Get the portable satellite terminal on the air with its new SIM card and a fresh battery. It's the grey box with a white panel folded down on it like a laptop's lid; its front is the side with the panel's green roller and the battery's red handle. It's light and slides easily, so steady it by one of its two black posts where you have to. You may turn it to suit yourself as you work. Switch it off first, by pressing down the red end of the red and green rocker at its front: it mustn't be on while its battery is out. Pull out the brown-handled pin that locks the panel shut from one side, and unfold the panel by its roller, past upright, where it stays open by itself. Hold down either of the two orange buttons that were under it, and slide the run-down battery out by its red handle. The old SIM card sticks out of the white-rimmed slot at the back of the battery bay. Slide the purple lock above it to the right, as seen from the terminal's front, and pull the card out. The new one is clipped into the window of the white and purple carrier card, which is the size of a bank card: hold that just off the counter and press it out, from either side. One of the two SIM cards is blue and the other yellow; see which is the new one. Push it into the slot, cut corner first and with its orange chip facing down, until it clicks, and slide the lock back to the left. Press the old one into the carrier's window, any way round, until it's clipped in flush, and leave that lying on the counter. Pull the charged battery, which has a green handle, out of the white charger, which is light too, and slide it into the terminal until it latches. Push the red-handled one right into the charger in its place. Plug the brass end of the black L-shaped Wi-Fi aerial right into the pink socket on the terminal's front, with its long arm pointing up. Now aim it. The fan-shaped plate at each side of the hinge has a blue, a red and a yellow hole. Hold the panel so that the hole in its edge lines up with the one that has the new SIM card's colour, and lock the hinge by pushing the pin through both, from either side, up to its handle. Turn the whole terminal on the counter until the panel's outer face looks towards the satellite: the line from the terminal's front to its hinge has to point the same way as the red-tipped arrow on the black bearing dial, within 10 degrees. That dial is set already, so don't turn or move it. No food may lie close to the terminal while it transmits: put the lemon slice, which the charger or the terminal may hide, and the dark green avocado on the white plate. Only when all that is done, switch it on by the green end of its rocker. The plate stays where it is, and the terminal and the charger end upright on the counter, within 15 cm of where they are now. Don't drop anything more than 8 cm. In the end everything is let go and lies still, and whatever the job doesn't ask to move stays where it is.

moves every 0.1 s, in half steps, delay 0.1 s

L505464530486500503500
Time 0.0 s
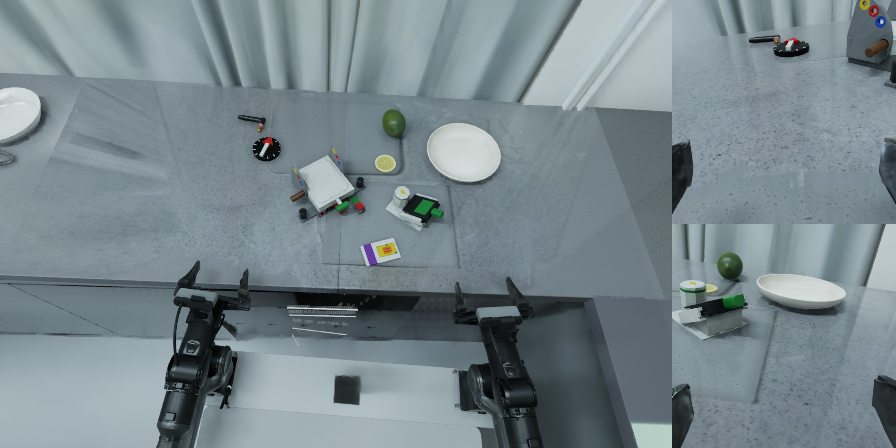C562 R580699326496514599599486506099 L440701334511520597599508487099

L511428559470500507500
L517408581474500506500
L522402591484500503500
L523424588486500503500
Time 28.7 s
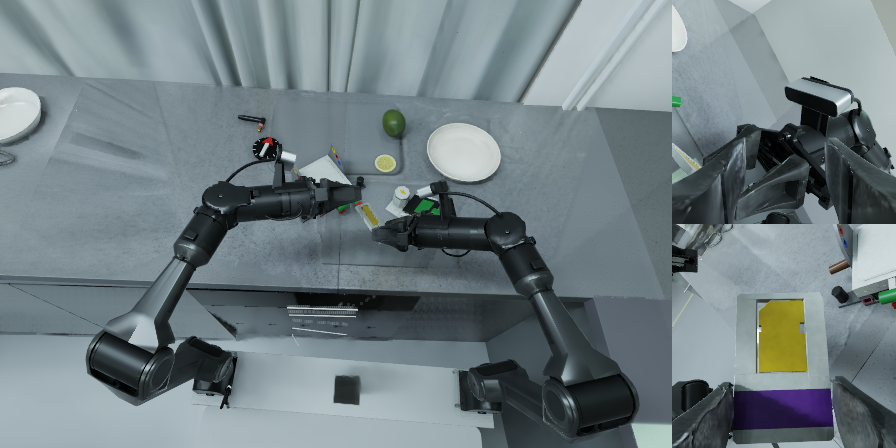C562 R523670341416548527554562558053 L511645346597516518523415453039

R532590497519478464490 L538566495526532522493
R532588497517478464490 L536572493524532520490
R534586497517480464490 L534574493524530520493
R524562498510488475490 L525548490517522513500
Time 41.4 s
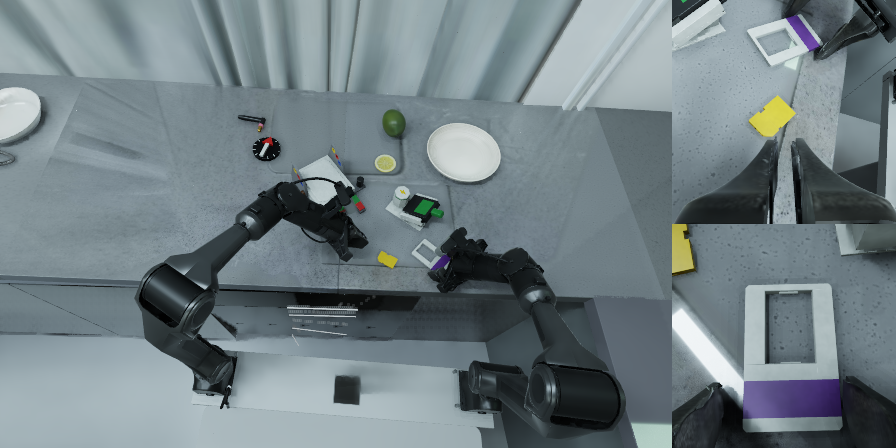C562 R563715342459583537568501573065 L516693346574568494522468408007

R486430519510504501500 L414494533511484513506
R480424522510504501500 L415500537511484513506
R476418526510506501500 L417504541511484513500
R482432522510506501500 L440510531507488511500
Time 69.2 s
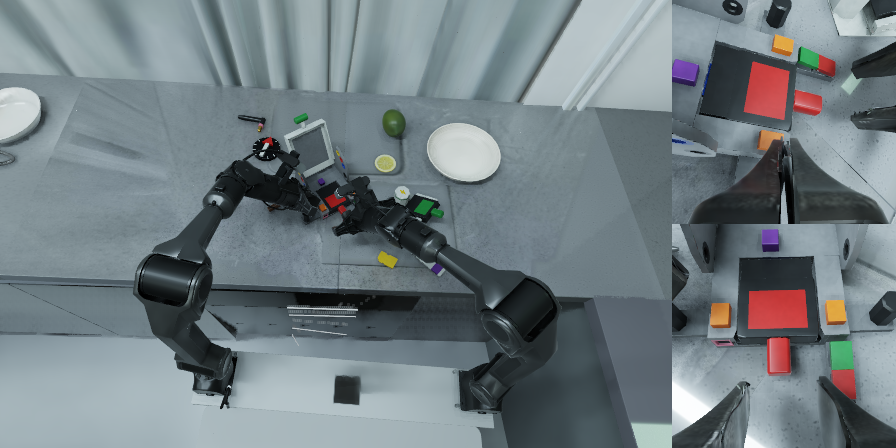C562 R510704370467577554585499553035 L491699375566572520560465428000

L508512503
L506508501
L506508501
L506508501
L506508501
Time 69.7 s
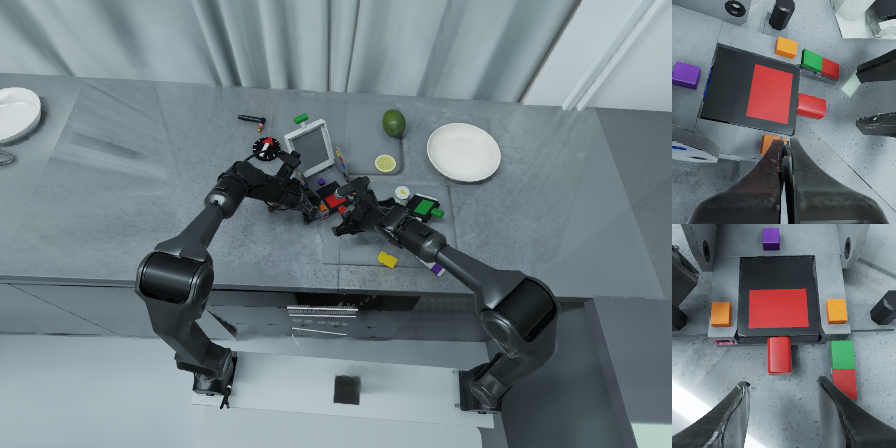C562 R510704370467577554585499553035 L491700376566572520560465428000

L504506500
L502504500
hold
hold
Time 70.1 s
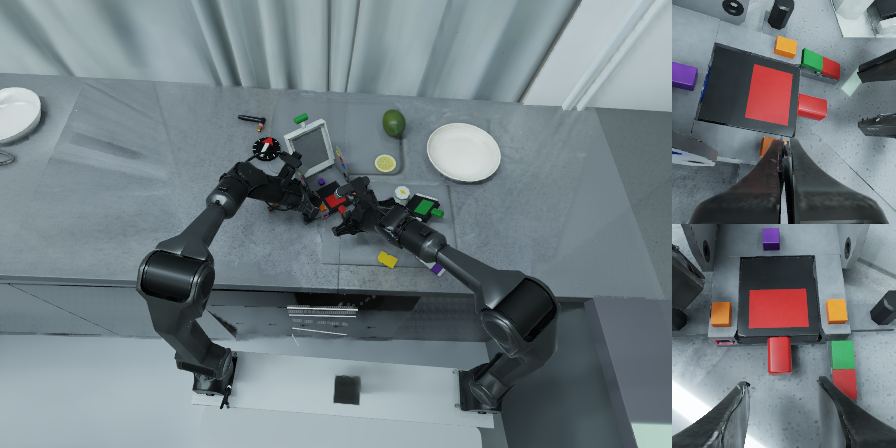C562 R510704370467577554585499553035 L492701376567572520559465427000

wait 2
R493512513 L506514501
R486522521 L512528503500498498500
R486518521 L512528505
R486512523 L508522503
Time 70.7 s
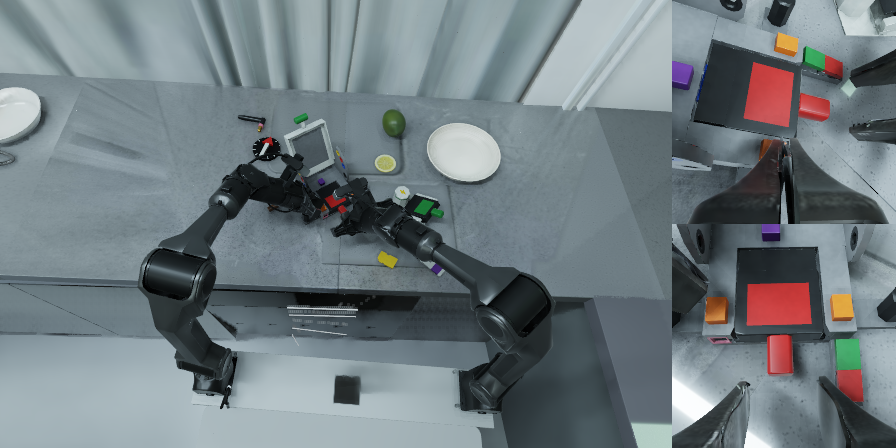C562 R510708371468579553585499553035 L493704376567572520559465428000

R488506521 L502514502
R490506521 L500512500
R492506519 L500512500
R494500519 L500508500
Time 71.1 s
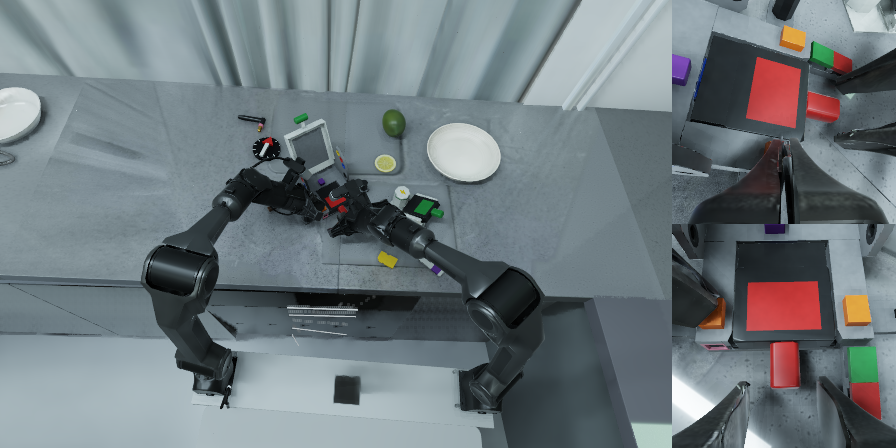C562 R508712372468579552584499554035 L494706377567571521560465428000

R495494516 L500514498
R495490516 L500520498
R497490516 L498524496
R497488514 L498522496
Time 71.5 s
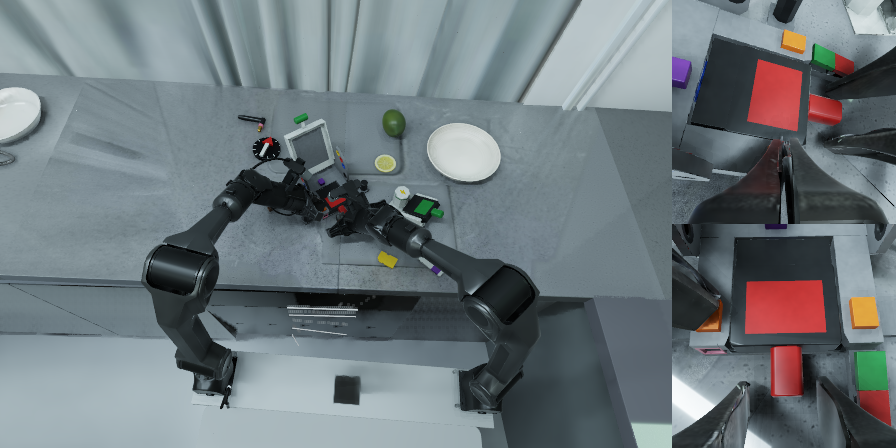C562 R507714373467579552584499554035 L494707377568570522560465428000

R499488512 L498518496
R499486512 L498516494
R499484512506500501464 L498516494
R499484512506500501464 L498516494
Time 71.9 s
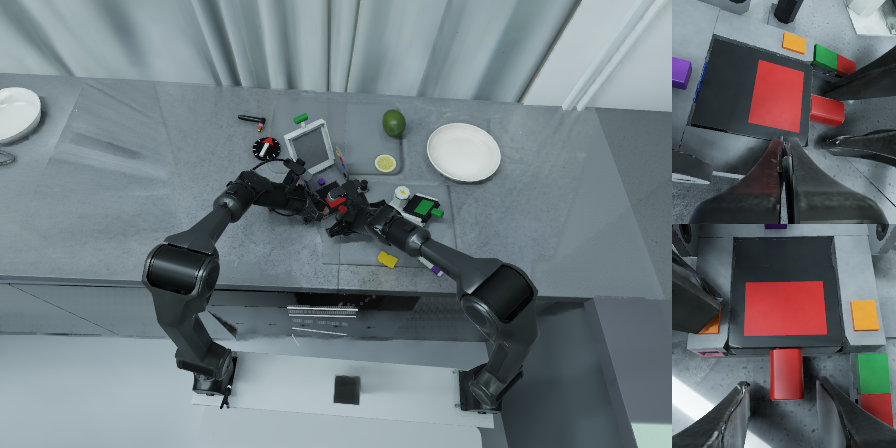C562 R507714373467579552584499554028 L494707377568570522560465428000

R499484510504500502479 L498516494
R499486508504500502483 L498516494
R499486508504500502483 L498516494
R499486506504500502483 L498514494
R499488506 L498514494
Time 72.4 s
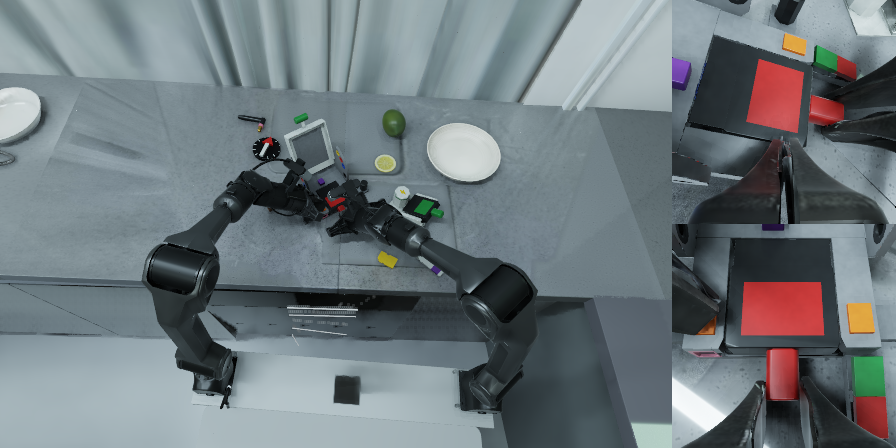C562 R507714374468579552584498554017 L494707377568570523560465428000

R499490506 L498514494
R498490504 L496514494
R498490504 L496514494
R498490504 L496514494
R498492504 L496514494
R498492504 L496514494
R498492502 L496514494
R498492502 L496514494
R498492502 L496514494
R498494502 L496514494
R502498496 L496514494
R507504489 L496516496
R511506483 L494516497
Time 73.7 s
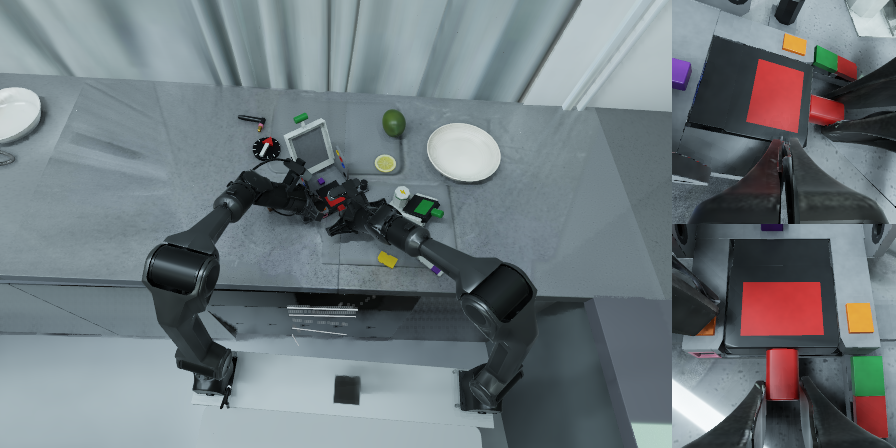C562 R507714374468579553584498554017 L494707378568570523560466428000

R514508477 L494516497
R516508473 L494516497
R516508473 L492516499
R514508473 L492516499
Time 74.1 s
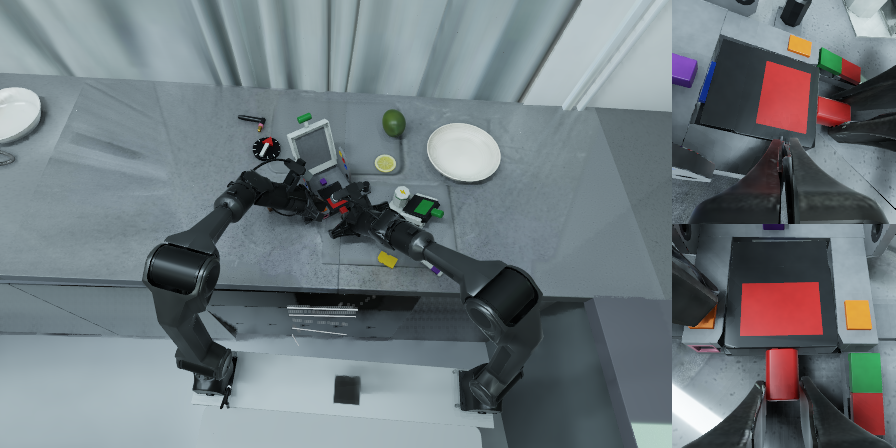C562 R509714373467577554585499553017 L495707377568569523559465427000

R514508471 L490516499
R514506471 L490516501
R512506471 L488516501
R508506475498496496490 L488516501
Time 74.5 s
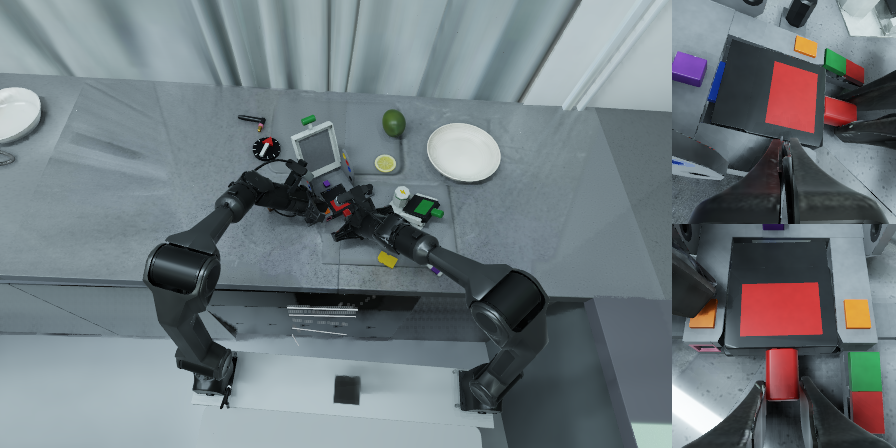C562 R511714371467577555586500552017 L496708377569569521559464427000

R502506480 L488514501
R500508482 L488512499
R501508484 L488512499
R501506484 L488512499
R501506484498496496490 L488512499
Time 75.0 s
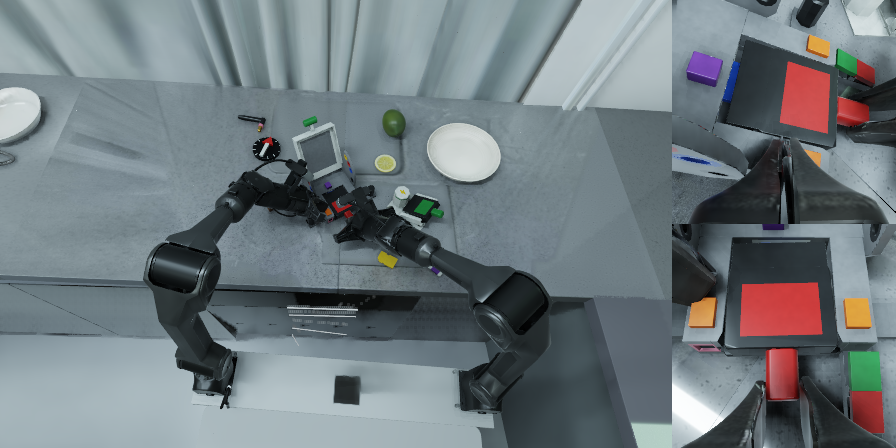C562 R511714370467577555586500552017 L495708377569569522559465427000

R499506486498496496490 L488512501
R499506488 L488512501
R499506488 L488512501
R503512488498498496490 L488512501
R503516486498500496490 L486514503
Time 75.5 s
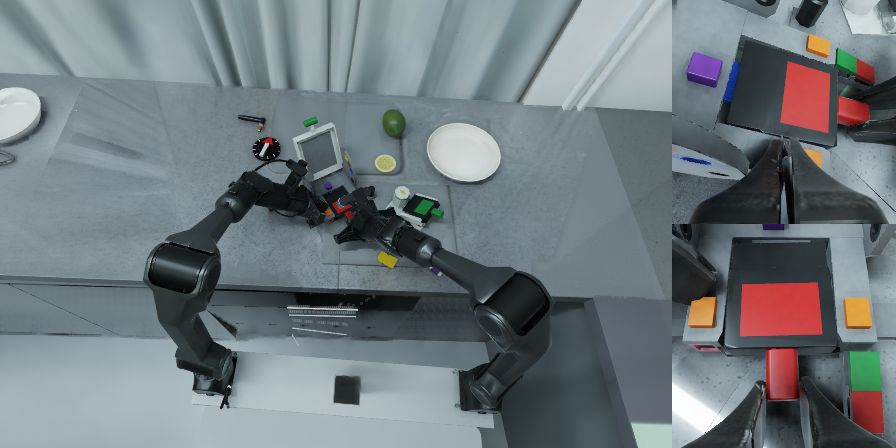C562 R512714370467577555586500552017 L495708377569569521558465427000

R504518480498502496490 L484514503
R508518477 L484516505496498504500
R510518475498502496490 L485516507496496504500
R512516473 L483514509496494504500
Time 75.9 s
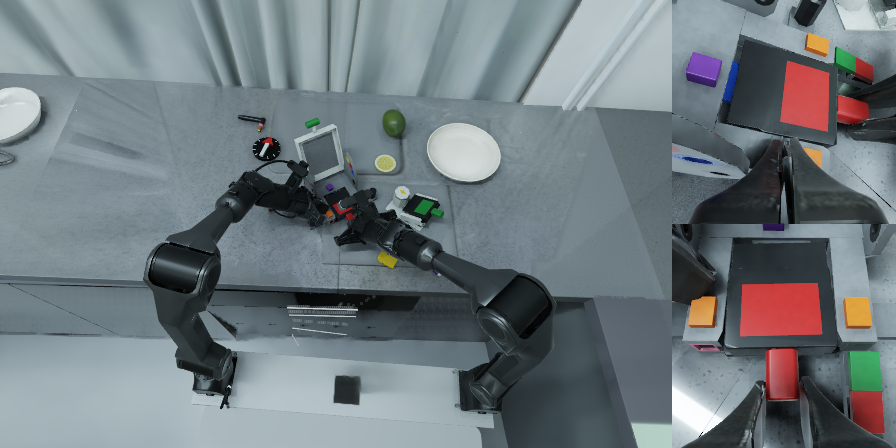C562 R512714368468576556586500550017 L496708376569569519556465425000

R510518475496502494490 L481514512498492504500
R510518475496502494490 L477516516498492504500
R510518473496500494490 L475516518499490506500
R510518473496500494490 L476516520499488506500
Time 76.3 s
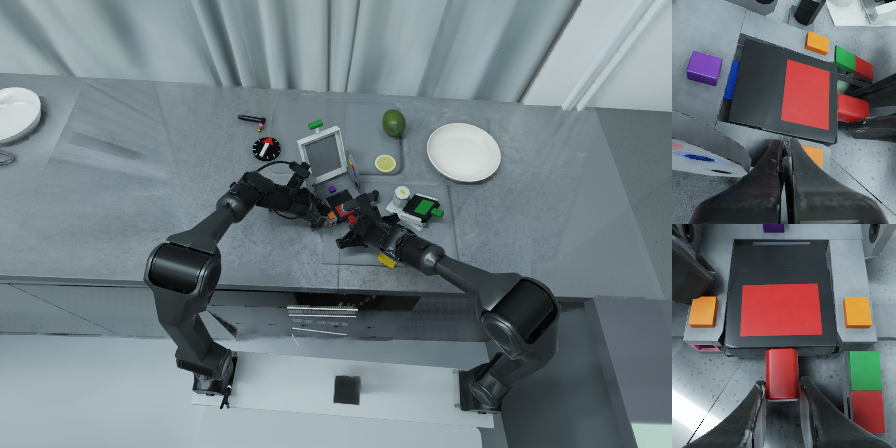C562 R513714366468576557587500549017 L497708374570569517554464424000

R508518479495500492490 L474516524501488506500
R504518482495500492490 L470516527501486506500
R503518484495498492490 L468516529501486506500
R505518484495498492490 L470516529501486506500
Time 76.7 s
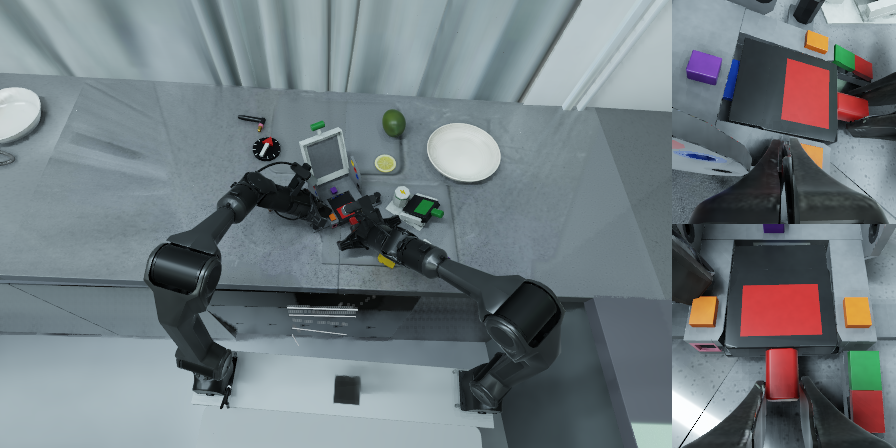C562 R514713365468576557588500548017 L498708373570569516553463424000

R505518486495498492490 L470516529501486506500
R505518486495498492490 L470516529501486506500
R503518486495498492490 L470516529501486506500
R503518486495498492490 L470516529501486506500
R505522484495500492490 L472516524501486506500
R505526484495500492490 L475516518501486506500
R505528484495502492490 L477516514501486506500
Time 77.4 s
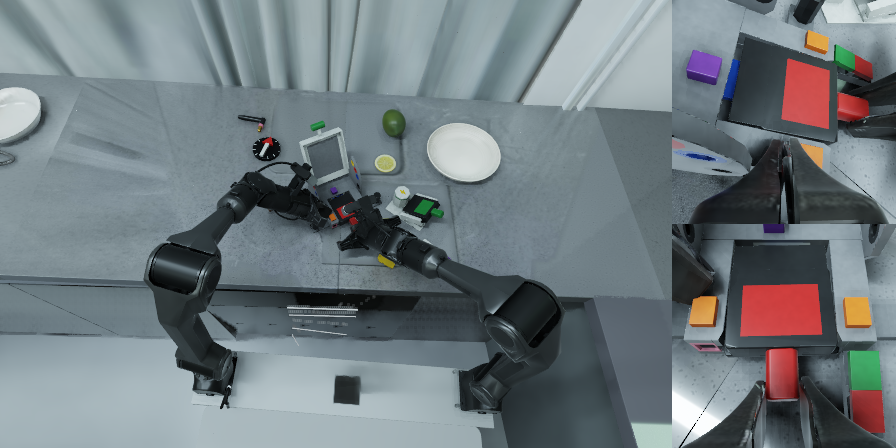C562 R514713365469576557588500548017 L498708373570569516553463424000

R505532484495502492490 L481516510501486506500
R506530479495502492490 L481516512501486506500
R510530475493502493490 L481516514500488504500
R510528477493500493490 L481514514500490504500
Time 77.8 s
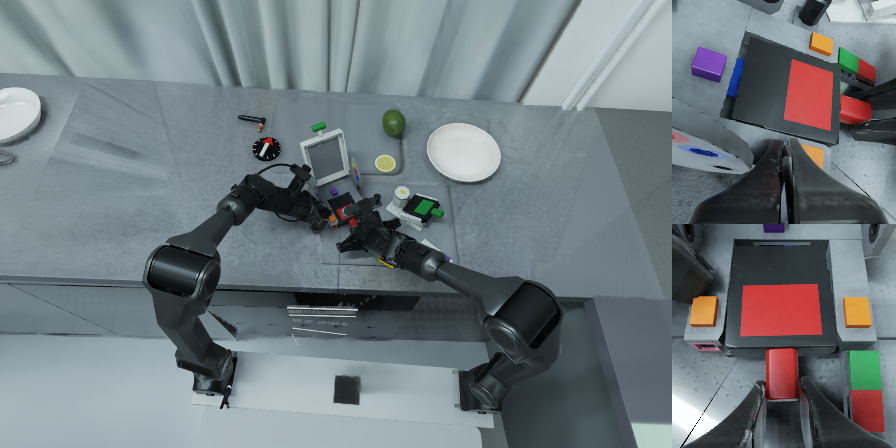C562 R514714364469575558588500547017 L497708372570570517555463425000

R512530477493500493490 L479514516500490504500
R514530473493500493490 L479514518501490506500
R512530475493500493490 L478514520501490506500
R512530473493500493490 L476514522502488506500
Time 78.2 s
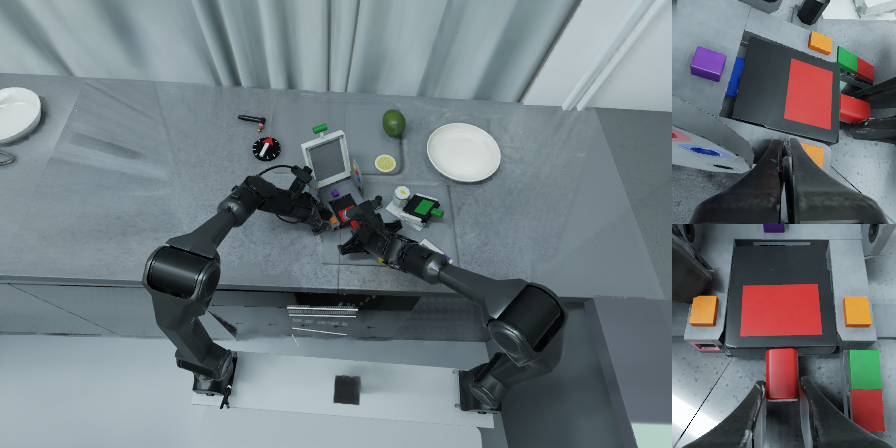C562 R515714363469575559588500547017 L498708371570569516554463425000

R512530471493500491490 L474514526502486506500
R510530473493500491490 L472514528502486506500
R508530475493500491490 L470514531502486506500
R506530477493500491490 L471514533502484506500
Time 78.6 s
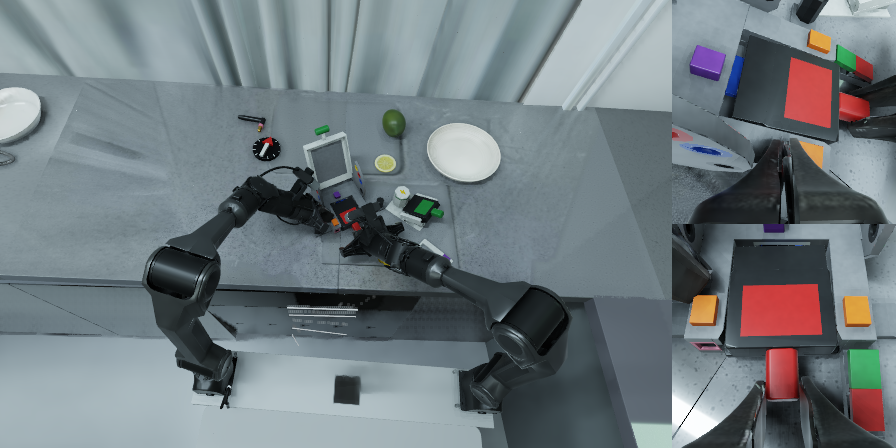C562 R516714362469575559589501546016 L499708370570569515553462424000

R506530479493500491490 L471514535502484506500
R506530479493500491490 L469514535502484506500
R506530479493500491490 L469514535504484506500
R506530481493500491490 L469514535504484506500
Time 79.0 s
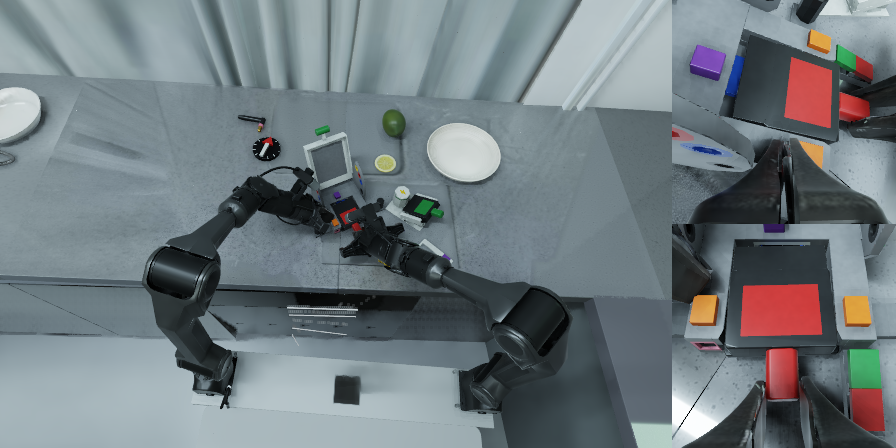C562 R516714361469575559589501546016 L499708370571569514553462424000

R506530481493500491490 L469514535504484506500
R506530481493498491490 L469514535502484506500
R499518492493500493490 L471504533502484506500
R494504504496502494490 L472492528504484506500
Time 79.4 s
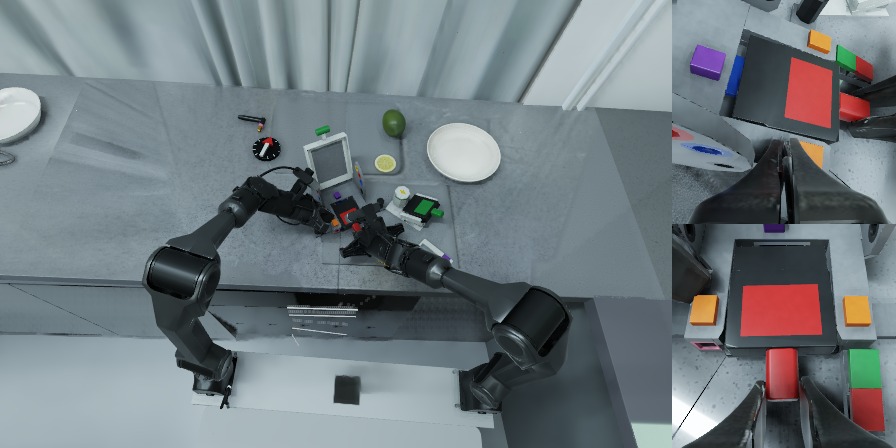C562 R516714361469575559589501546016 L499708370571569514553462424000

R485500517498504496490 L472482526504484506500
R480498528498506498490 L474474524504486506500
R482500526 L478476522506490503500
R480502528 L481474518506494501500
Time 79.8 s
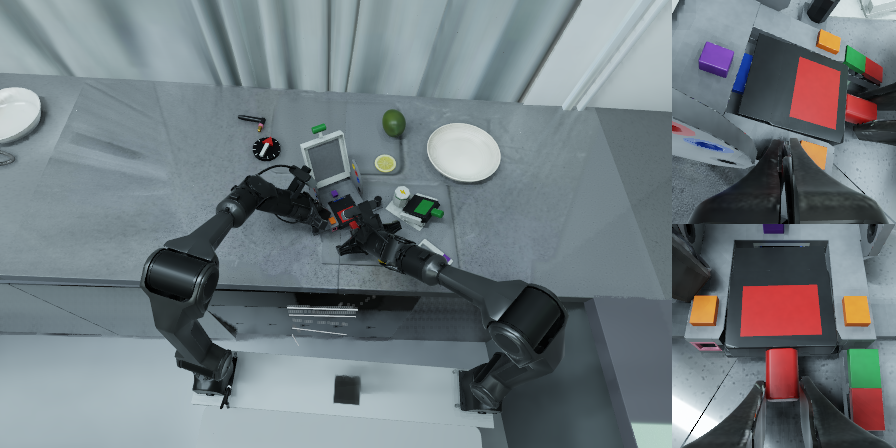C562 R514713362470575559589500546016 L497708371568571517557462427000

R480504530 L485470513506496499500
R480502530 L487468511
R486504525 L493470507
R490508521 L494470504
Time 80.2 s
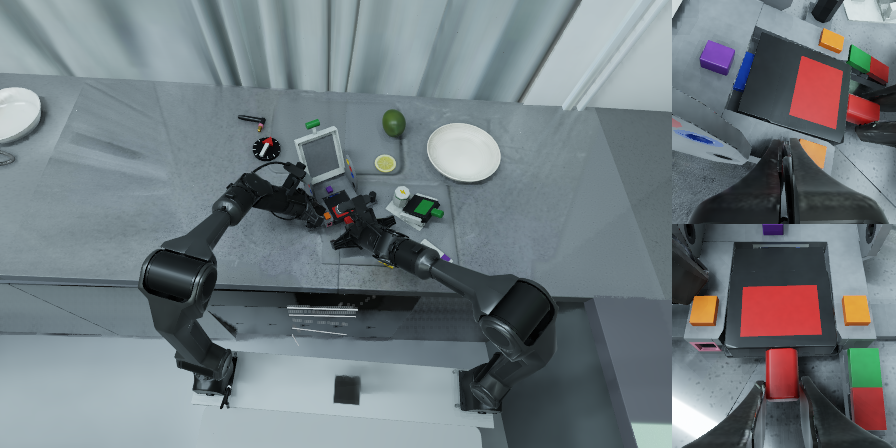C562 R511712365470575559589500546017 L493707374566572521561465429000

R490512521 L496468502
R488514523 L496466500
R488516523 L496466498
R488518523 L498464498
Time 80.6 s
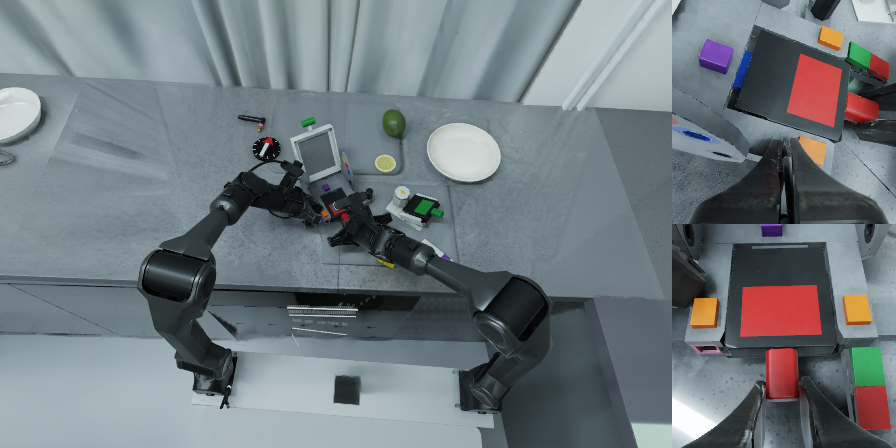C562 R509712367470575559589500546017 L491707375565573522562466430000

R492516519 L504462496502504496500
R497516514 L506462498504504496500
R501516512 L506464499504504496500
R501516510 L506464499506502496500
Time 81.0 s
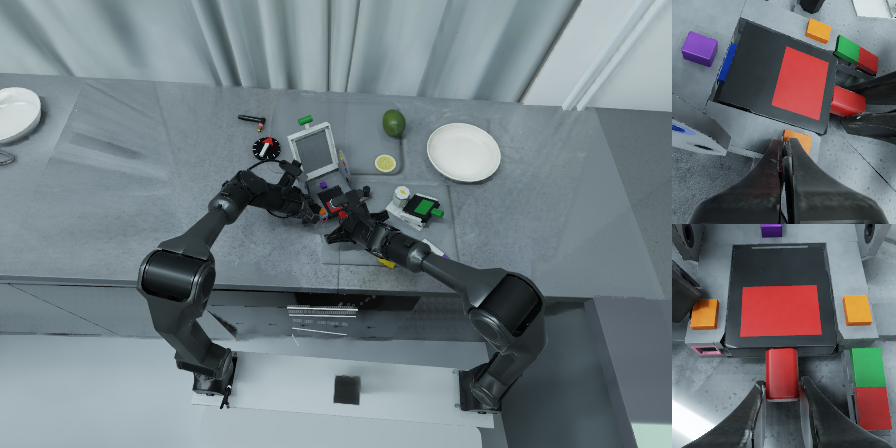C562 R507713369470575559589500546017 L491707374565573520562465430000

R501516510 L506464503506502496500
R503516508 L506466503506500496500
R504516506 L504472502506500496500
R504512504 L502482500
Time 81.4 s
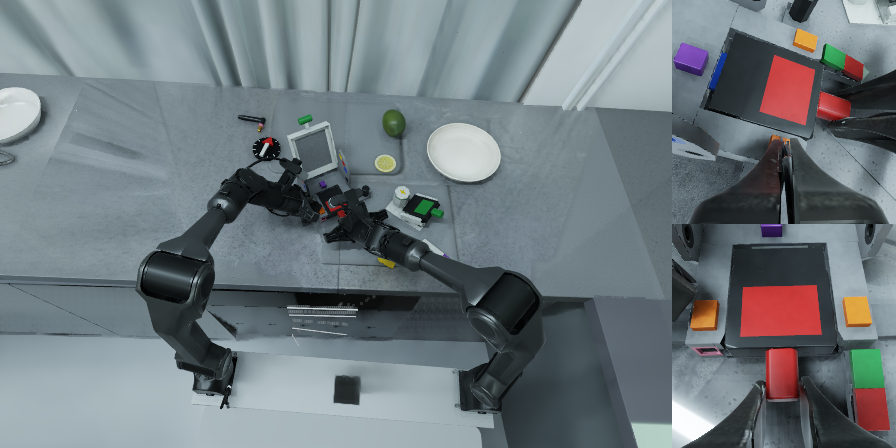C562 R507713370470575559589500546017 L491704374566573520561465429000

R504510502 L502490500
R506510499 L502496502
R506510499
R506508499
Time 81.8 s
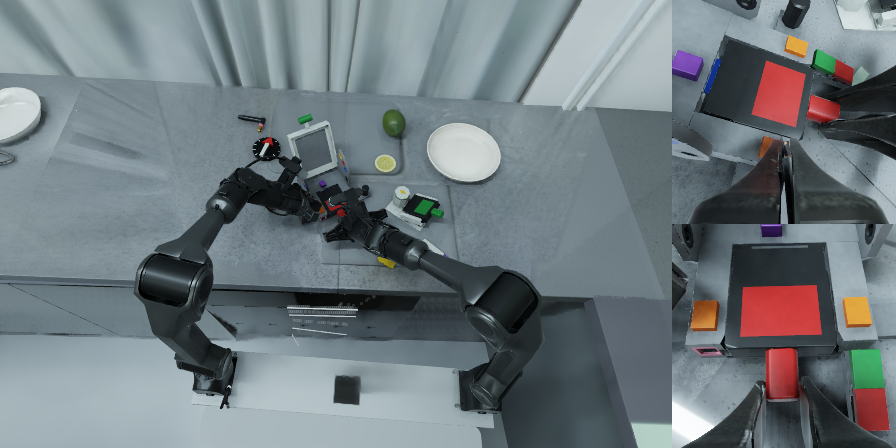C562 R506713370470575559589500545017 L492703374566572521560466428000

R506508499
R506506499
R504504498
R504504498
R504504498
R504504500
R504504500
R504504498
R504504498
R504504498
R504504500
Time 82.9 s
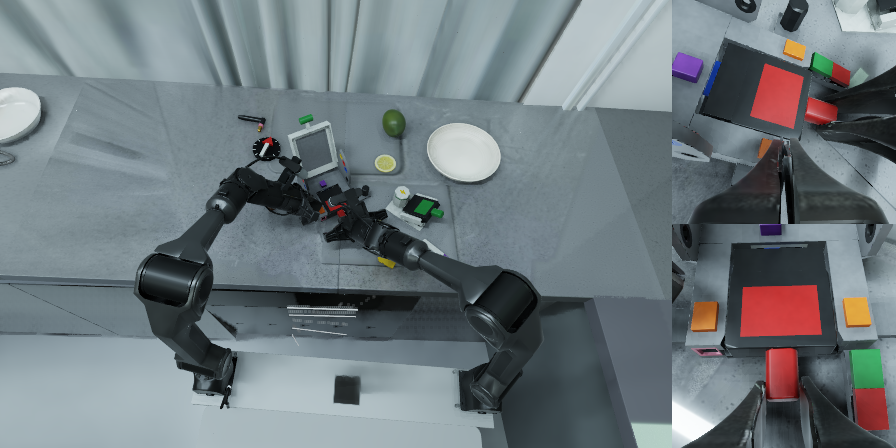C562 R507714370470575559589500545017 L492702374567572521560465428000

R502502500
R502502498
hold
R502504500 L504514502
R502504500 L508524503498498498500
R502504500 L508528501
R502504500 L508534497
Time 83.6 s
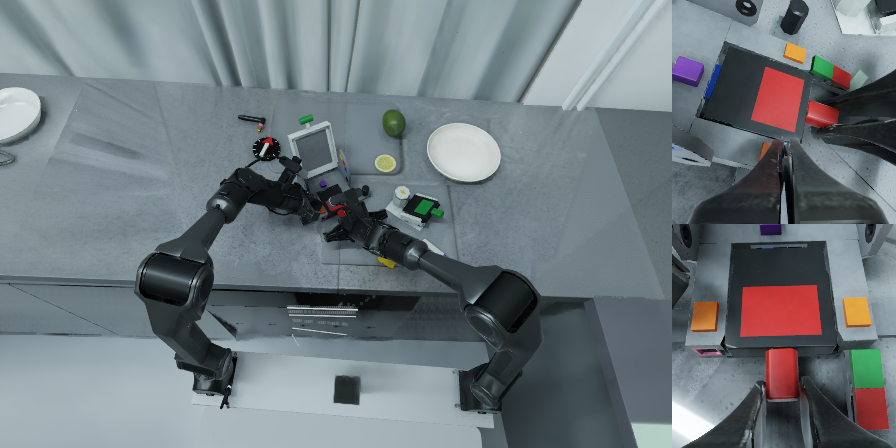C562 R507714370470575559589500545017 L492702375567571522560465428000

L506534496
L505532494
L503530494
L503530492
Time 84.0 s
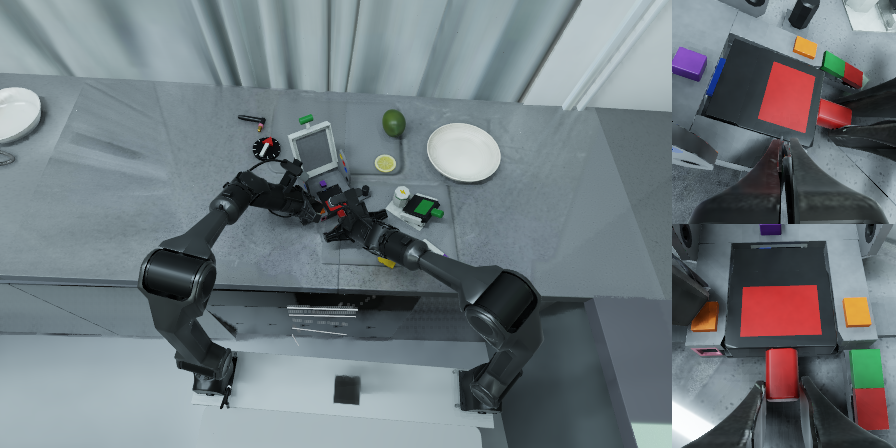C562 R507714370470575559589500545017 L493706376567571523561465429000

L503530492
L503528492
L501528490
L501526488494502504500
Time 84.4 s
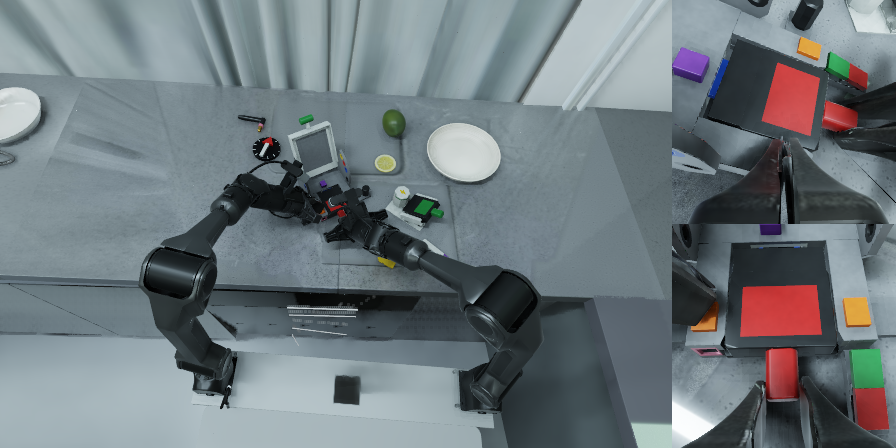C562 R507714370470575559589500545017 L493707376568569524561465428000

L499526488494502504500
L499526488494502504500
L499526488494502504500
L499524488494502504500
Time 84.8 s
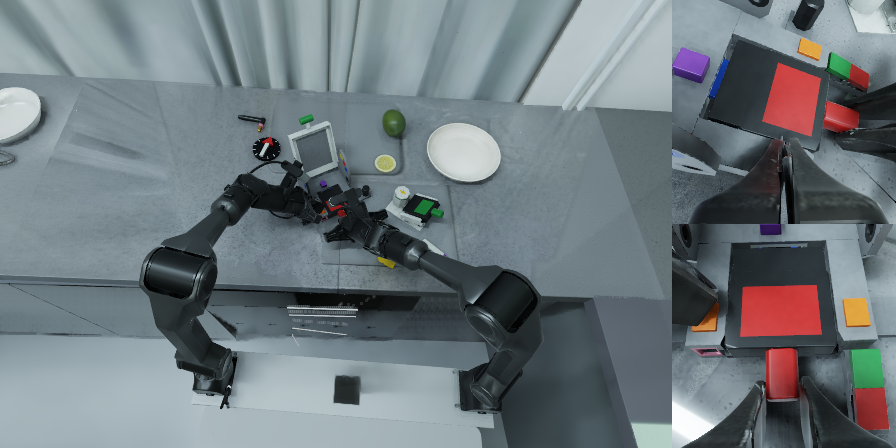C562 R507714370470575559589500545017 L493707376568569524561466428000

L499522488494502502500
L501522488494502502500
R502504496 L499522488494502502500
R503506492 L499522488494502504500
R507508487 L499522488494502504500
R508508481 L499522488494502504500
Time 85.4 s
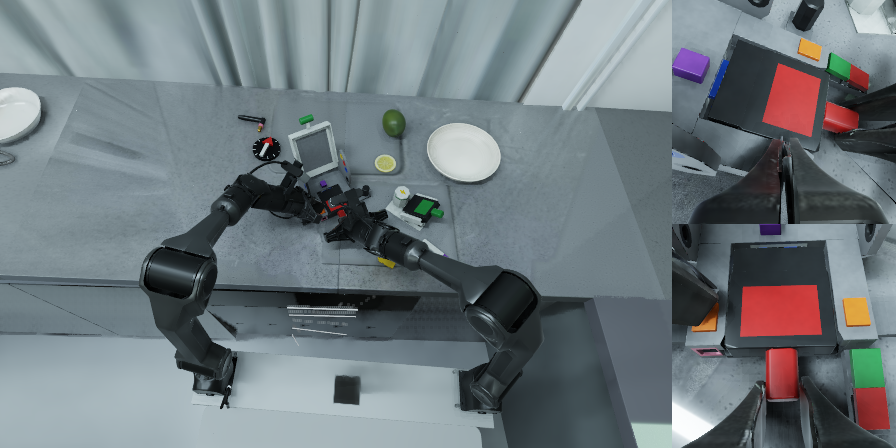C562 R507714370470575559589501545017 L493707376568569524561466428000

R508508481 L499522488494502504500
R508508479 L497522488494502504500
R510508475 L495522490494502504500
R508508475 L495522490494502504500
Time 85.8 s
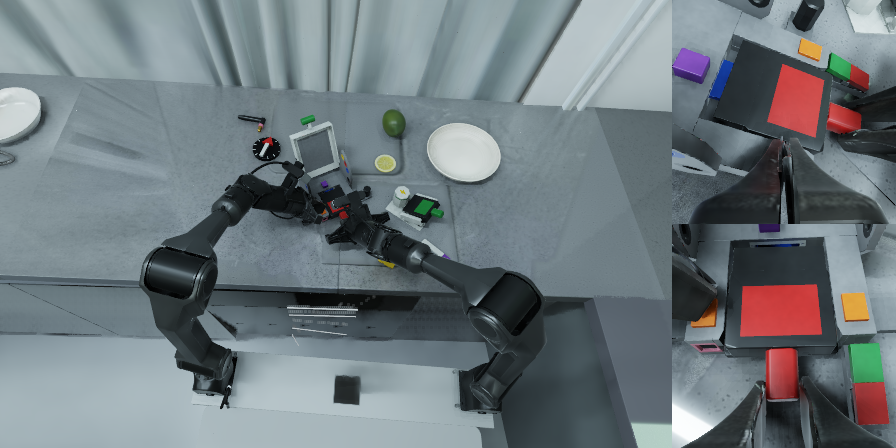C562 R508714369469574560590501544017 L494707376568569524560466428000

R508506473500500496490 L495522490494502504500
R508506473 L493522491494500504500
R508506473 L493522493494500504500
R508506473498500496490 L493522493494500504500
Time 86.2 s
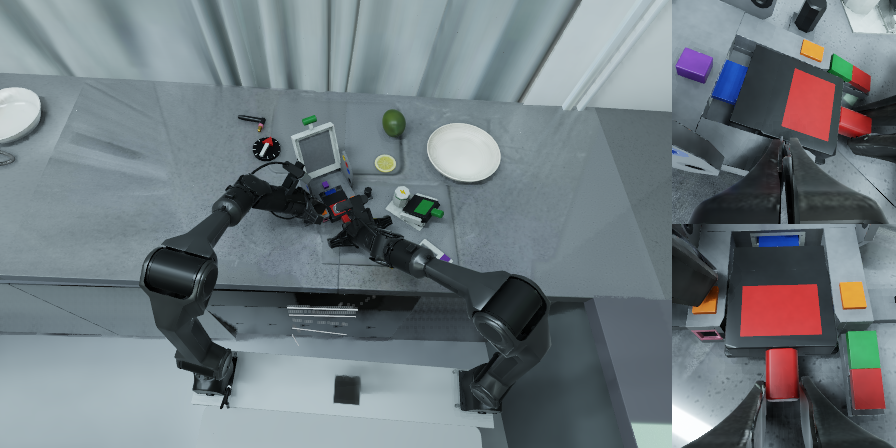C562 R509714367470574561590501543017 L494707376568569524560466428000

R508506471 L491522493494500504500
R506506471498502496490 L491522493494500504500
R505504469 L491522493494500504500
R504504472 L491522493494500504500
